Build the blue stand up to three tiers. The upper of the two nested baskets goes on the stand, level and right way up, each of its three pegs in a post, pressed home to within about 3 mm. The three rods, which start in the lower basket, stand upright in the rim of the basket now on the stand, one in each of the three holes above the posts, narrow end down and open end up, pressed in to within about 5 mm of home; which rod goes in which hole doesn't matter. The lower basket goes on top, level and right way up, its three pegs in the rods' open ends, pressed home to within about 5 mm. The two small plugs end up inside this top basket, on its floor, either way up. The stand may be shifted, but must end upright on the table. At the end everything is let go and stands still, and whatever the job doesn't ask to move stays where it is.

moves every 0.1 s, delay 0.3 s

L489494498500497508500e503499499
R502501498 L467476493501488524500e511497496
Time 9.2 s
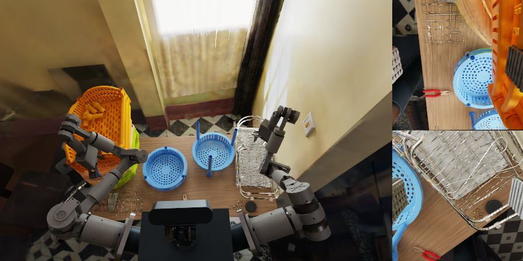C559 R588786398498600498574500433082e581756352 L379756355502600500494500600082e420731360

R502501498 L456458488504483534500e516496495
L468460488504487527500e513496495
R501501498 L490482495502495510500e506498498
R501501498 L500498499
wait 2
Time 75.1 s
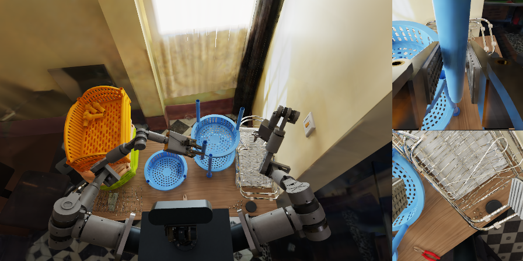C559 R588786398498600498574500433082e581756352 L505758377583556498494505400020e380748351

hold
hold
hold
hold
L500503499
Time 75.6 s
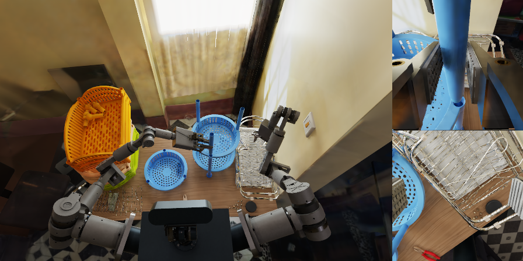C559 R588786398498600498574500433082e581756352 L515756385586550502502500400020e386748352

L499507497
L499507497
L500507499
L500507500
L500507500
L500507499
L500507499
L500506500
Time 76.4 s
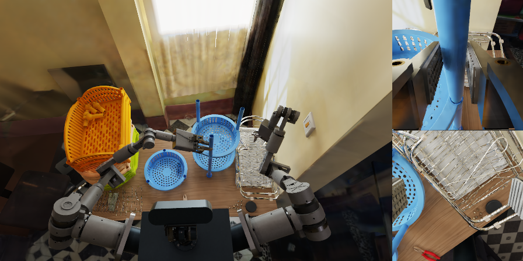C559 R588786398498600498574500433082e581756352 L515760384587550502502500400020e386750350

L499505500
L499506500e495499500
L499506500e495499501
L499505500
L499504500
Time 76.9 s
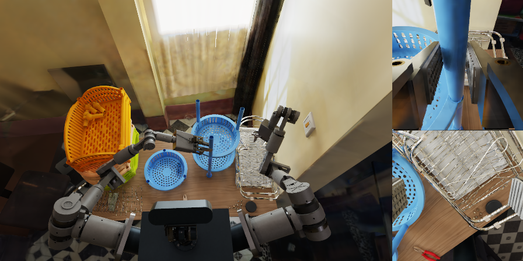C559 R588786398498600498574500433082e581756352 L515762384587550502502500400020e385751349

L499504500
L499505500
L498505499
L498505499
L499504500
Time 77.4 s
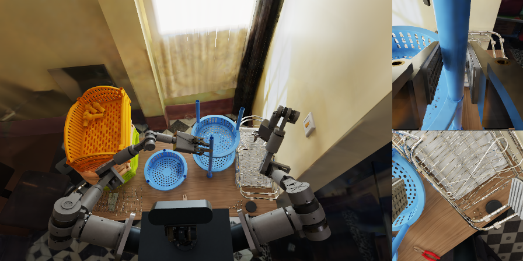C559 R588786398498600498574500433082e581756352 L516764384587549502502500400020e385751349

L499504500
L499502500
L501497500
L503493500
L502496500
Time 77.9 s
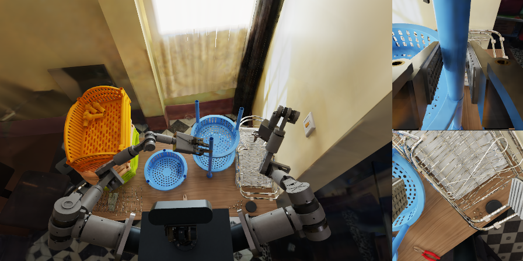C559 R588786398498600498574500433082e581756352 L515765384587549502502500400020e384752348

hold
hold
hold
L500499500500500500530
L500499500500500500530
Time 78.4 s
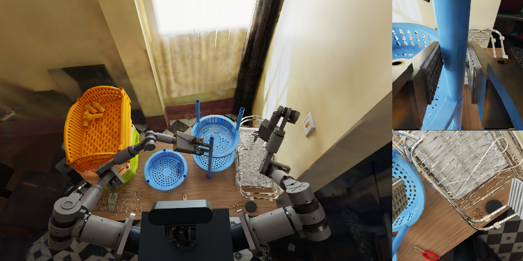C559 R588786398498600498574500433082e581756352 L515765384587550502502500400020e385751349

L500500500500500500523
L500500500500500500506
hold
hold
L481520495498498506500e490507492
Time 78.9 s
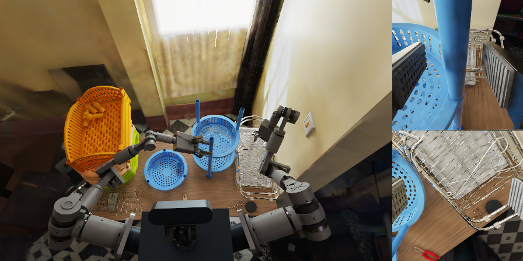C559 R588786398498600498574500433082e581756352 L515764384587550502502500400049e384751348

L446555484495493516500e473519476
L440558482495491517500e470521472
L470528490498495508500e484510485
L494505498
L500501500
hold
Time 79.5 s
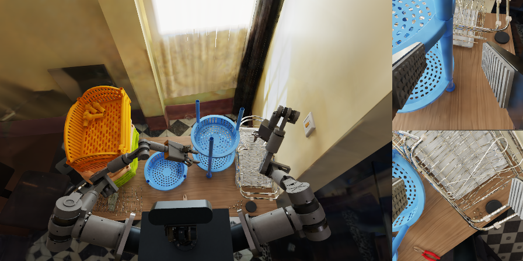C559 R588786398498600498574500433082e581756352 L497782378575565505511495401049e377757341

hold
L493521495499500506500e501502498
L473572484496498521500e505507492
L444620471494494537500e509513484
L419632463497492545500e511517479
L407611463502493545500e511517477
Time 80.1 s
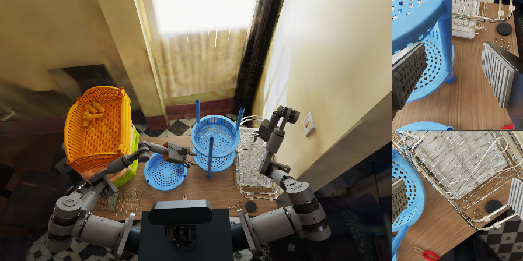C559 R588786398498600498574500433082e581756352 L493791377569572506513495401049e376758339

L417576471505495538500e510514480
L447540481505498523500e506509486
L481513493502500508500e501504494
L497503498
hold
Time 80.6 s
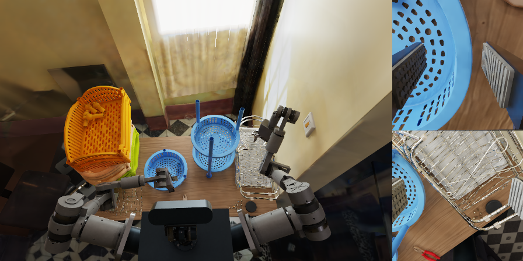C559 R588786398498600498574500433082e581756352 L454844361504600509526508404049e382765331

hold
hold
L501504499
L502509499
L501510499
L500510498
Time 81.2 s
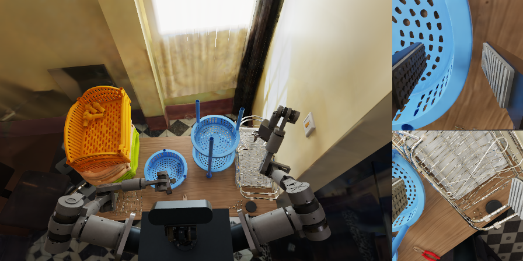C559 R588786398498600498574500433082e581756352 L449847359497599511526511404049e382766329

L501510499
L501510499
L500506499e499497505
L500506499e498496506
L499507501
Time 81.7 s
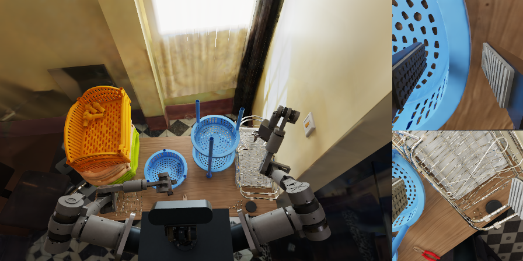C559 R588786398498600498574500433082e581756352 L450853359497599511526511404049e383767328

L499506500
L500506500
L500506500
L499506500
L500504499
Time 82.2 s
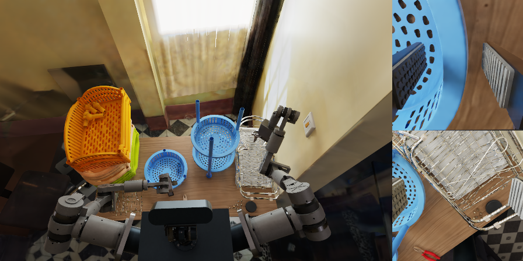C559 R588786398498600498574500433082e581756352 L451856358497599511526511404049e384766329

L500502499
Le499497505
L499500500500499500460e498497505
L499500501501500500460
L500500500500500500461
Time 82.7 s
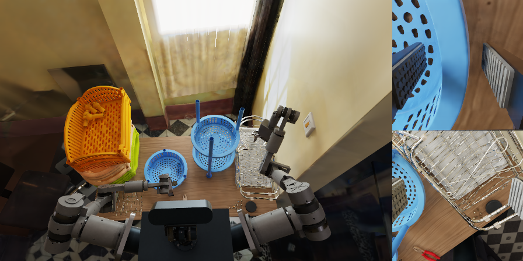C559 R588786398498600498574500433082e581756352 L451858358497599511526511404049e384766329

L500500500500499500480
L500500500500500500480
L500500499500500500481
L500495501
L500490500
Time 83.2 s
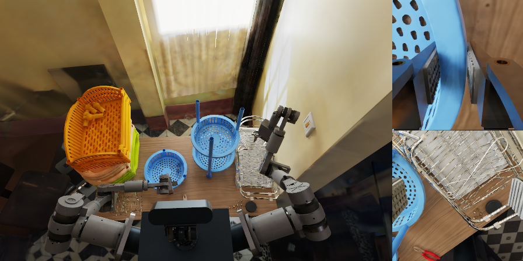C559 R588786398498600498574500433082e581756352 L451858358497599511527511404020e384766329

L500488500
L500488501
L500494501
hold
hold
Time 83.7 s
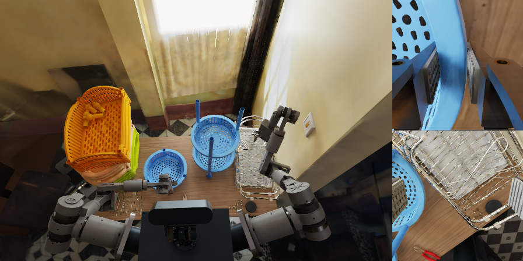C559 R588786398498600498574500433082e581756352 L451854358497599511526511404020e383765330

hold
L501492509500499501490e505495508
L505472528500498503490e516484525
L512449545499497505490e528470542
L517433549499497505490e535460547
L520432539499498503490e532460540
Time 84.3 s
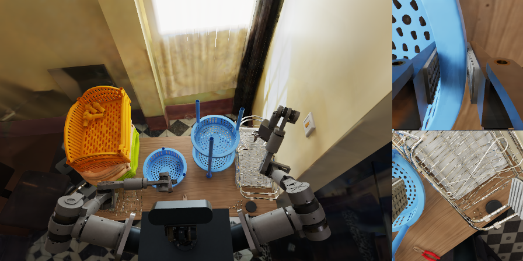C559 R588786398498600498574500433082e581756352 L450850361495599510527511404020e385762334

L515452524499499502490e522470526
L508480510e510487511
L502496503
hold
hold
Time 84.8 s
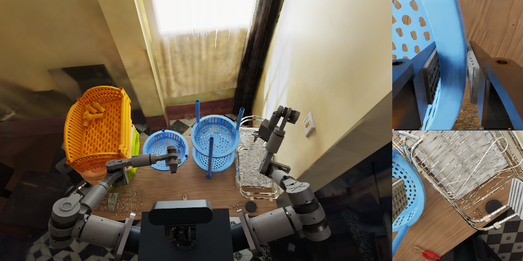C559 R588786398498600498574500433082e581756352 L456823379488599507530511405020e397747352

hold
L499497505500501501490e501497502
L497488518501502503490e505488509
L495474534501503504490e510476517
L493459547501504506490e515464522
L493444556501504507490e521453525
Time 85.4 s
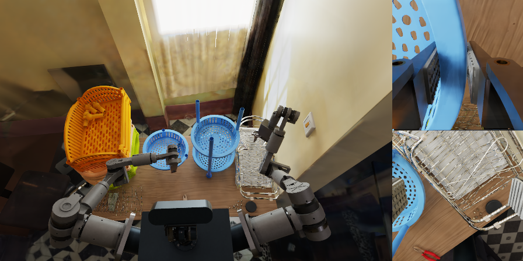C559 R588786398498600498574500433082e581756352 L456822381486599507529511405020e399744354

L496428559501505506490e524442526
L500415555500505504490e525434523
L504405547498505501490e526428517
L508397538498505498490e525424511
L512395524498507495490e523425503
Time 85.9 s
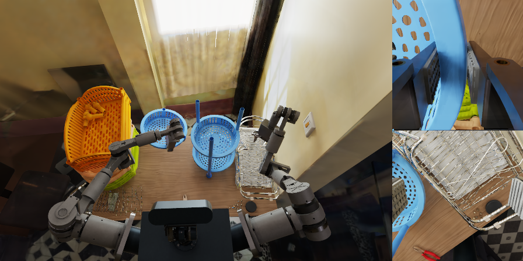C559 R588786398498600498574500433082e581756352 L452794406476597508518512402020e408721365

L514398513497507493490e521427497
L516404503497507491490e519431491
L516414495498508490490e514441488
L515428492499508491490e511452487
L511448492499506493490e509464488
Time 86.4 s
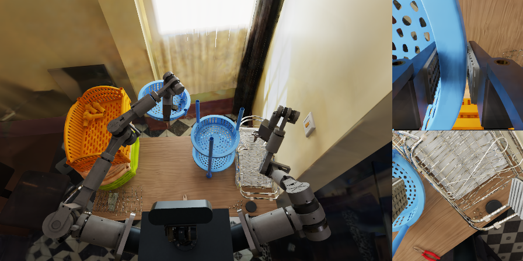C559 R588786398498600498574500433082e581756352 L456741420483599504506505400020e420684369

L507470494500503496490e504479492
L503488498e500493498
L500497500
hold
hold
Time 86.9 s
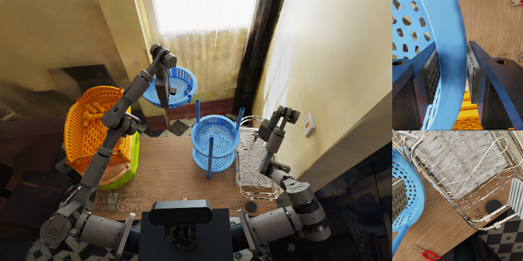C559 R588786398498600498574500433082e581756352 L461713417496600503496503400020e425663364

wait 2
L503500500501503500490e499500500
L511499500502509499490e499498500
L520498499502517497490e500495498
L527497497503524497490e501492497
L531499494504529498490e501491496
L533502490504531499490e501491496
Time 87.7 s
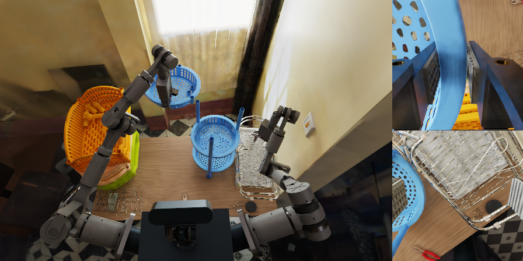C559 R588786398498600498574500433082e581756352 L465713417498600505485505401020e425662363

L533506486503532499490e501490495
L530511484502532499490e500490496
L524514484501529500490e501491496
L518515485500525500490e502492496
L514514485499521500490e501494496
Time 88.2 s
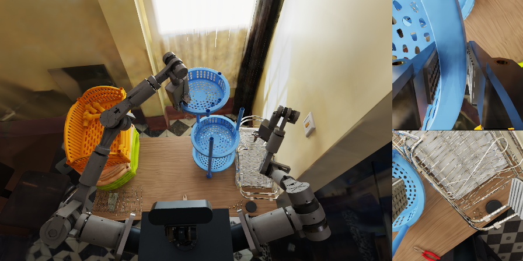C559 R588786398498600498574500433082e581756352 L484714411507599509433512427020e426658361

L508512489499515501490e502495497
L504508494500508500490e500497498
L501503498e498499500
hold
hold
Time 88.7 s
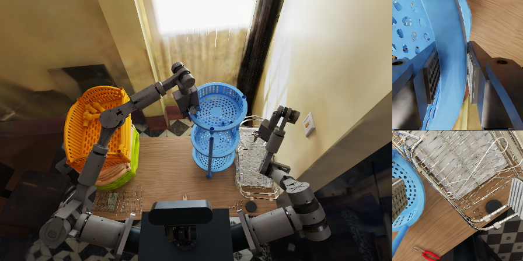C559 R588786398498600498574500433082e581756352 L492721404511599504410512458020e426655360

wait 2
L500504500
L500508501
L500507501499500501490
L500506500
L501507500
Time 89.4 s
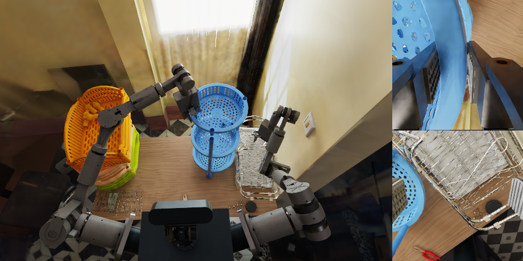C559 R588786398498600498574500433082e581756352 L493723404511599505409512460020e425654360

L500507500
L500504500
L500503500
L500504500499501500490
L500505500
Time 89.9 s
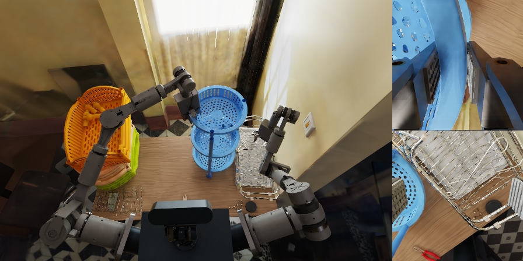C559 R588786398498600498574500433082e581756352 L493726404510599504409511460020e425656361

L500504500
L500503500
L500503500
L500504500
L500503500
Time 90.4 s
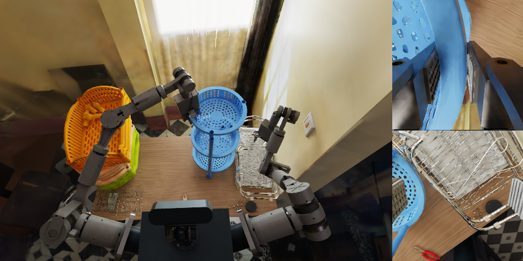C559 R588786398498600498574500433082e581756352 L493728404511599503409511460020e425658361

L500503500
L500503500
L500502500
L500502500
L500503500
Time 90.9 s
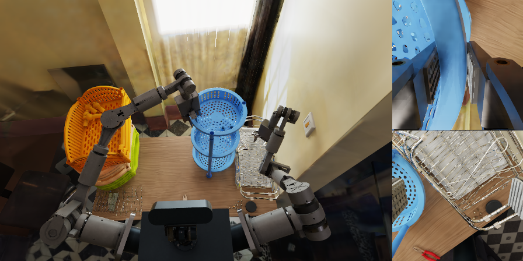C559 R588786398498600498574500433082e581756352 L493730404511599503409511461020e425658362

hold
L500502500
L500502500
L500502500
L500502500
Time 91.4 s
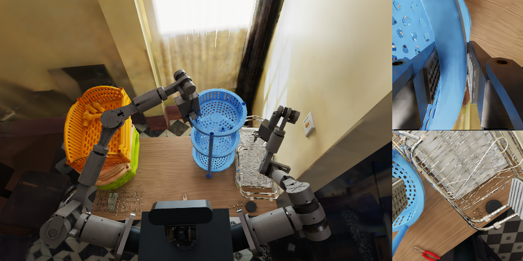C559 R588786398498600498574500433082e581756352 L493731404510599503409511461020e425659362

L500502500
L500502500
hold
hold
hold
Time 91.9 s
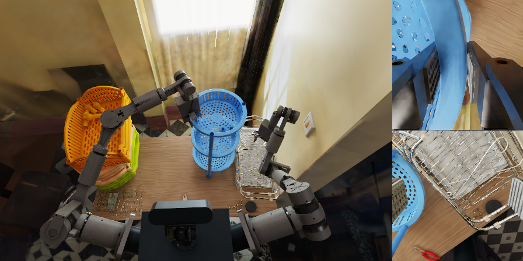C559 R588786398498600498574500433082e580756352 L493732404511599503409511461020e424659362

hold
R498497504500501500500e498497504
R494488515500505501500e494487513
R489476529501509501500e489474524
R484463539501511501500e484461533
R479452544501513502500e481449537
R475441547502514501500e478438537
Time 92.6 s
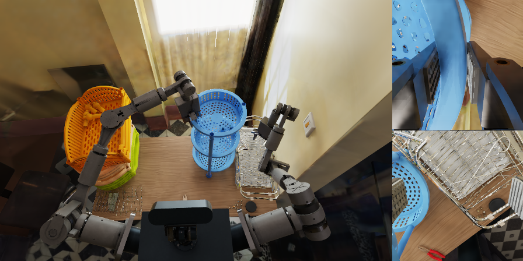C559 R586783402498600497571500429082e578751355 L493732404511599503409511461020e424659362

R474435543501514500500e477431533
R473430536502514500500e478428527
R474430529502512500500e479428519
R478435521502510499500e482433512
R481442514502508498500e486442506
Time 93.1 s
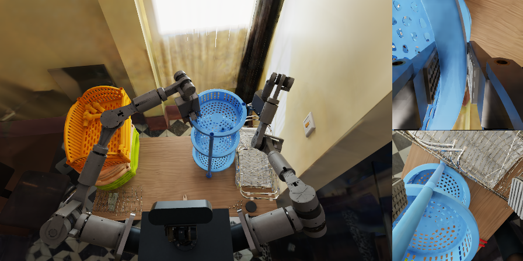C559 R574754424496600499549501413082e568722372 L493732404511599503409511461020e424659362

R486455508502506499500e490455502
R491473504501503499500e494473500
R497490502e498489500
R500498500
hold
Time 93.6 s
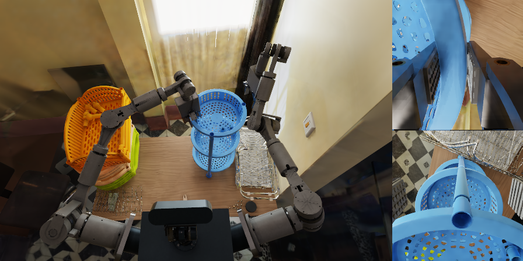C559 R564725432498600503533504406082e560693377 L493732404511599503409511461020e424659362

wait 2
R487499501499497500500e493494498
R464497502498491500500e481483494
R459496500498490499500e478482493
R478498499499495499500e489490496
R495499499
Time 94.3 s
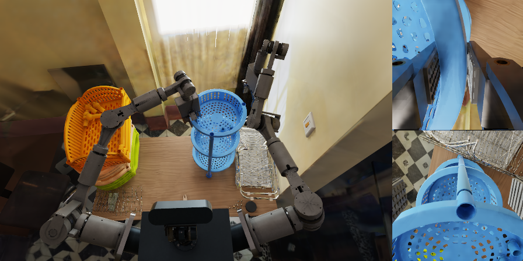C559 R561724433500600502536502407082e558689377 L493732404511599503409511461020e424659362

hold
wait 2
R501504500
R501508499
R501507499
R501506499
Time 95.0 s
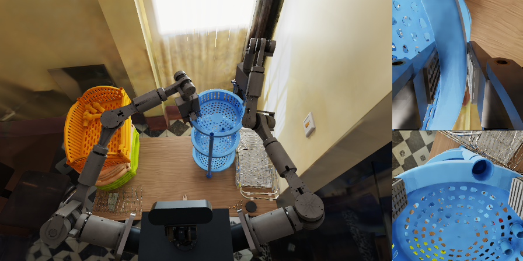C559 R552723432500600501542501409082e553685375 L493732404511599503409511461020e424659362

R501506499
R500506499
R500504499
R500504499
R500505500
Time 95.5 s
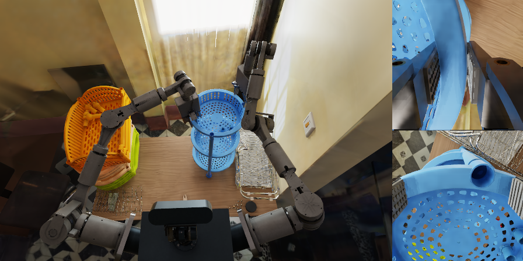C559 R553726432500600501542501409082e553688375 L493732404511599503409511461020e424659362

R500505500
R500503500
R500503500 L500502500
R500503500 L500503500
R500503499 L500503500
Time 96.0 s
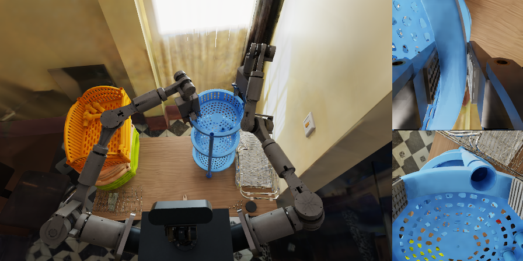C559 R553728432500600501542501409082e552691375 L493732404511599503409511461020e424659362

R500502500 L499503500
R500502500 L499503500
R500502500 L500503500499500501490
R500502500 L500502500
R500502500 L500502500
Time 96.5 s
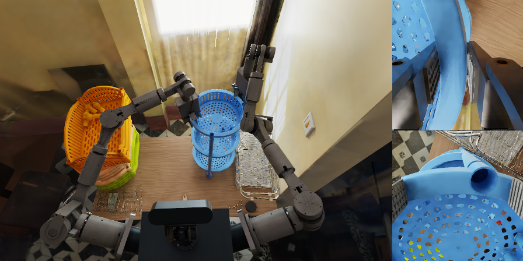C559 R553729432500600501542501409082e552692375 L493733404511599503409511461020e424659363

R499502500 L500503500
R500502500 L499503500
R500502499 L499503499
R500502499 L500504500
R500503500 L499504500
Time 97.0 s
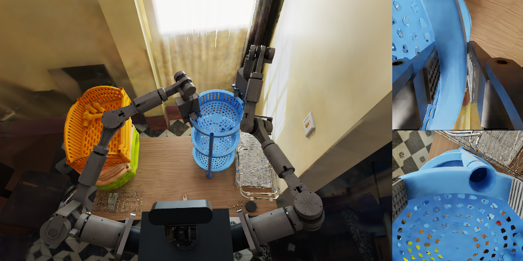C559 R553730432500600501542501409082e552693375 L493734404511599503409511461020e425660362

R500503500 L499503500
L499503500499499501490
L499503500
hold
hold
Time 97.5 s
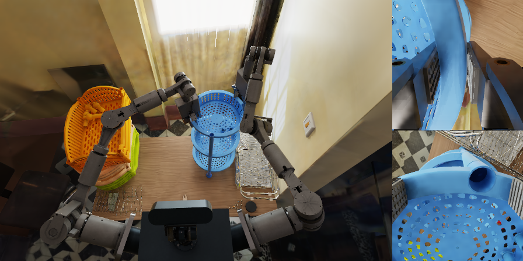C559 R553731432500600501541501409082e552694374 L493735404511599503409511461020e424660363

hold
L500500499500500500530
R500499500 L500500499500500500530
L499501500500500501528
R500499500 L500499500500500500510
R500494500 L501494500
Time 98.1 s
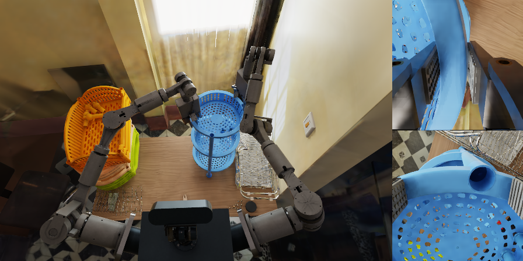C559 R553731432500600501542501409082e552694374 L493735404510599502409510460021e425661363

R500489501 L500490500
R500488500 L500488500
R500488500 L500488500
R500488501 L500488500
R501488500 L500488500
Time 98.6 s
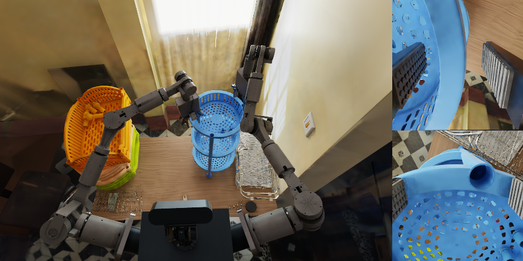C559 R553730431500600501542501409082e552692375 L493733404510600502409510460049e426660362

R503488501 L498488499
R504488502 L496489498
R505489502 L495489498
R506489502 L495489498
R506489502 L495489498
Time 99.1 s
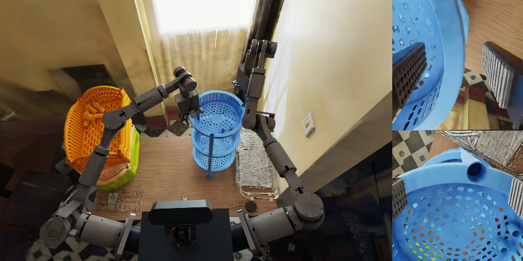C559 R553724432500600500542500409082e553687375 L493728404509600502409509460049e427658361

R506489502 L495489498
R506490502 L495489498
R505490502 L495490498
R503494501 L497494499
R501498500 L499498500
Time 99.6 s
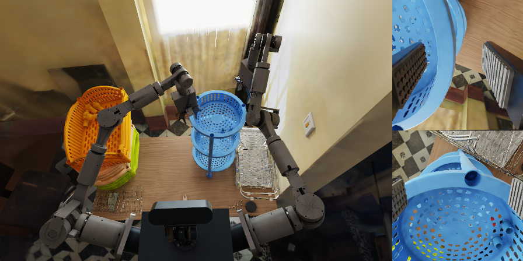C559 R556718433500600501543500409082e556681376 L490722402509600502409509460049e424654361

hold
hold
hold
hold
hold
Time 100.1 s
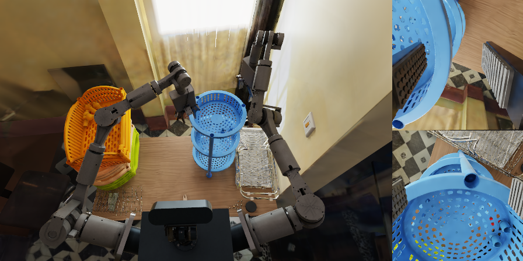C559 R557716433500600501542501409082e557678376 L488720402510600502409510460049e422653360

hold
hold
hold
hold
hold
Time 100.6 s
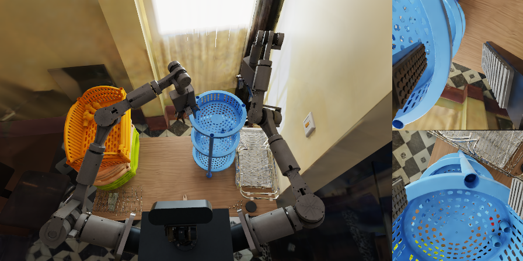C559 R557716433500600501542501409082e557678376 L488720402510600502409510460049e422653360

hold
hold
